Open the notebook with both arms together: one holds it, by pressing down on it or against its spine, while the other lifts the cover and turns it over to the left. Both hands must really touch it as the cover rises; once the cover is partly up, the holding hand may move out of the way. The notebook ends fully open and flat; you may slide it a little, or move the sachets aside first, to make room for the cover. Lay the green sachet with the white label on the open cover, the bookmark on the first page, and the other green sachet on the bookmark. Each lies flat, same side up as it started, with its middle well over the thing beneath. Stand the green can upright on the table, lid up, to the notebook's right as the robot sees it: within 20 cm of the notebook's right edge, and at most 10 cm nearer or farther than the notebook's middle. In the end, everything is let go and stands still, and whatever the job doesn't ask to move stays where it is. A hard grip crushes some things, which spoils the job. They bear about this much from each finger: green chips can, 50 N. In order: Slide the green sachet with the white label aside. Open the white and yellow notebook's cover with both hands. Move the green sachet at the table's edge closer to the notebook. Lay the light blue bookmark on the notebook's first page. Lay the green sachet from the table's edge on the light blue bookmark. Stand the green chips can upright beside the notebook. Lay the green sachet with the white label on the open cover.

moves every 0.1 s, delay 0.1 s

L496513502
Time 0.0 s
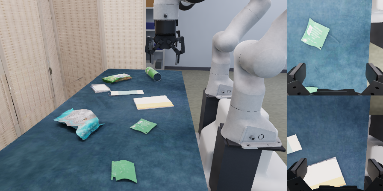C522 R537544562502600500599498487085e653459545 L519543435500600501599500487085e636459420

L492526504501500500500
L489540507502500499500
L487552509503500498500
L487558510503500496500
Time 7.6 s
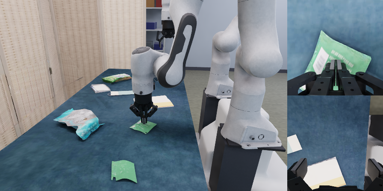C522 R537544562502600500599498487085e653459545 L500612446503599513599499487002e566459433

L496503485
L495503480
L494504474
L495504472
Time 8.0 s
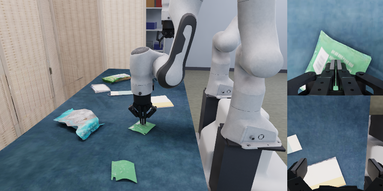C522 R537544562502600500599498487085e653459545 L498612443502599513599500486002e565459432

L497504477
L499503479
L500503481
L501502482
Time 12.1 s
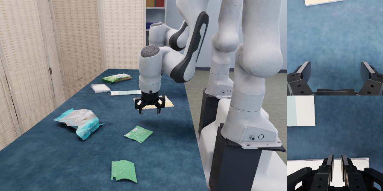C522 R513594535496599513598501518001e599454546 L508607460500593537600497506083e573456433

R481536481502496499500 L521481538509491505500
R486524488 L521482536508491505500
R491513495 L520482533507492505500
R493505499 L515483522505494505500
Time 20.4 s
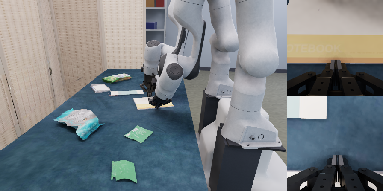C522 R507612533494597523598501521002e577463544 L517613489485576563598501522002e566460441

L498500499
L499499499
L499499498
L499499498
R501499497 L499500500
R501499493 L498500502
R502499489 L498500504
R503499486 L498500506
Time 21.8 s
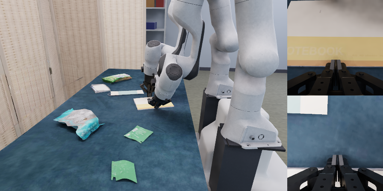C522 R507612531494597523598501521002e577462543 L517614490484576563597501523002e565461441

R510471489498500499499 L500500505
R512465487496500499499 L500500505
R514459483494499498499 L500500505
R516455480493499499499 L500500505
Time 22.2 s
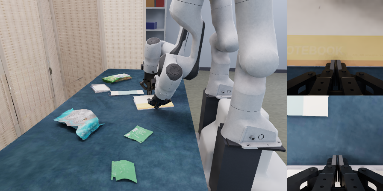C522 R507606530495597523598500520002e582460543 L516614489484576563597501523002e565461441

R517455475492499499499 L500500505
R518457471491499499499 L500500505
R519462468490498498499 L500500505
R519470468491498498499 L501500506
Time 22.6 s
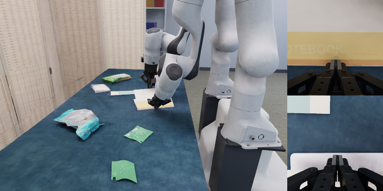C522 R508594526495598518598501520002e592456544 L516614489484576563597501523002e565461441

R519478470491498497499 L501500506
R518488477493499497499 L501500506
R518493479493499497499 L501499506
R518496481494499496499 L501500506
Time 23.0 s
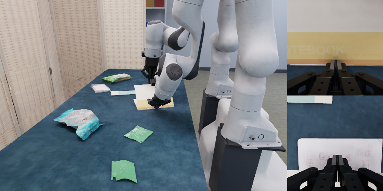C522 R509587521495599513598502521002e599454543 L516614489484576563597502523002e565461441

R518496480494499496499 L501500507
R518495479494499496499 L501500507
R518494478494498496499 L501500507
R518494477494498496499 L501500507
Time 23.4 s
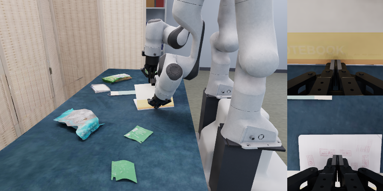C522 R509586519496599510598502520002e600453543 L516614489484576563597502523002e565461441

R518494478494498496499 L501500507
R518496480494499496499 L501500508
R517498483495499496499 L501500508
R516500487496499497499 L501500508
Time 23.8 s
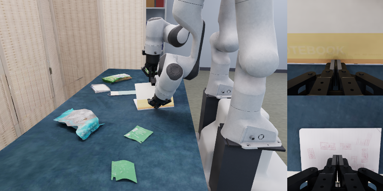C522 R510584517496600507598503520002e601453543 L516613488484576562597502523002e566460441

R516501488497498497499 L501500509
R516501489497498497499 L501500509
R516501489497498497499 L501500509
R516501489497498497499 L501500509
R516501489497498497499 L501500509
R516501489497498497499 L501500509
R517500484495499496499 L502492502
R518498479493499496499 L503485496
R519496472491498495499 L503478491499501497514
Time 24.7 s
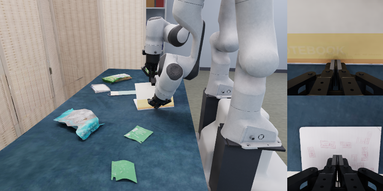C522 R510584515496600505598503520002e602453543 L516613488484576562597502523002e566460441

R519493471490498496499 L504472485498502494509
R517492475490498496499 L503466480496502491523
R514490478490498496499 L502462474494501489511
R513489479489499496499 L503460471493500488528
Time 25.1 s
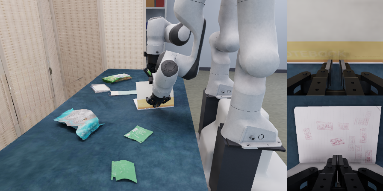C522 R513584506499600497598501520002e602453542 L515609487492579561598494520024e570458439

R512488478487499496499 L504460470492500488516
R513489477487499496499 L507461470492500488540
R513490477487498497499 L508462472493501487540
R513491477487498497499 L509463472493501487540
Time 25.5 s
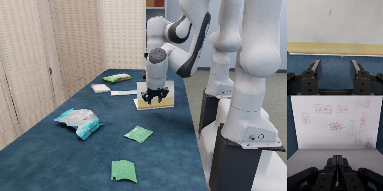C522 R515583500502599487598501520002e603453541 L513601480504583555597483520054e577455435

R513493476487498497499 L509464471492500487531
R512495477488498497499 L507464472492500487519
R511497476488498497499 L505464474492500487507
R510499476489498497499 L504472480493500491500
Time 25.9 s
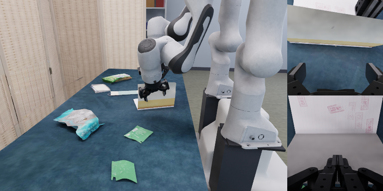C522 R517582493504597477598501520002e603453541 L514593474517585551594470519085e582453431

R510501475489498497499 L504480485495500495500
R508501481491499498499 L506488490496500498500
R505501487493499498499 L509492491496500499500
R502500493495499499499 L510501482496500499500
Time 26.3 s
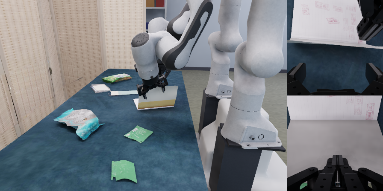C522 R519583488506596471598500520002e602453540 L513590472520585550593467519085e584453430

R501500496496499499499 L512510473496500499500
R498501499496501499514 L514521464497499499500
R496502502497503498514 L515531459
R494503505497505498530 L514537461498500500500
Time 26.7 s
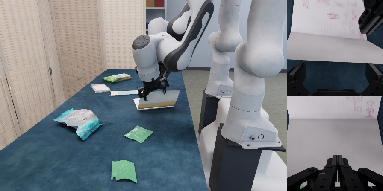C522 R519583488506596471598500520014e602453540 L515593466519585550592467520085e582453429

R492504508498507498518 L512538467499500500500
R491504510499508497540 L510534474
R490504511499508497540 L508529479500499500500
R489505512500508498540 L507520479
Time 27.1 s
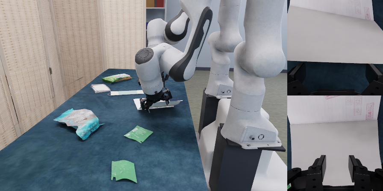C522 R518584490506595471599498514047e601453540 L518604458520584550592466520085e575455429

R488506514500507498538 L506513478
R487507517501507498525 L505504475
R485508519501507498512 L505497474
R483509523503511497500 L500492467497500502500
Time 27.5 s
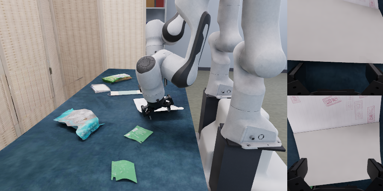C522 R515585493506596471600496506085e598454541 L518607453519584551592467521085e571457428

R481510525504514497500 L496490461494502503500
R480511526504516496500 L491489455492503504500
R481511525504517497500 L485487452491503505500
R482510524504516497500 L482486451491503505500
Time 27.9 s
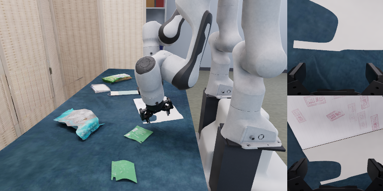C522 R510588500505597474599492490085e595455541 L515607442517587546593470521085e571457425

R481510524504516497500 L482487451490503505500
R481510525504516497500 L482489451489503505500
R480510526504516497500 L482491451489503505500
R485508520502512498500 L489493465491502504500
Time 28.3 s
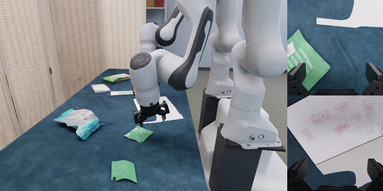C522 R506591506504598478596490473085e591456542 L508605428514591539595477520085e571456423

R485508520502512497500 L488494465491502503500
R484508521503512497500 L487496462490502503500
R482509525504514497500 L483497456489502504500
R486507520502511498500 L487498464491501502500
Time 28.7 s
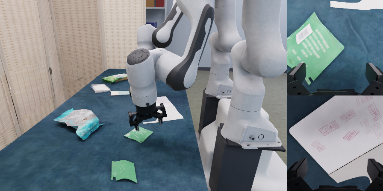C522 R502593511504598481591489460085e587458542 L504604418510594532597483520085e571457422

R486507520502511498500 L487499462491502502500
R485508522503512498500 L485500460490502502500
R482508525504515497500 L482500454489503503500
R486506519502511498500 L486500464491502502500
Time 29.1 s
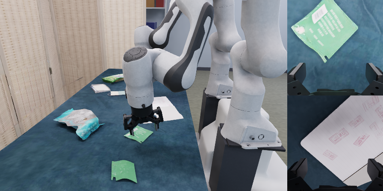C522 R498595516503599484585489449085e584459543 L499604408507596526597488519085e569457420

R485507520502511498500 L485500462491502502500
R484508521502512498500 L484500460491503502500
R482508525503515498500 L481500454489504503500
R486506520502511499500 L486500463491503502500
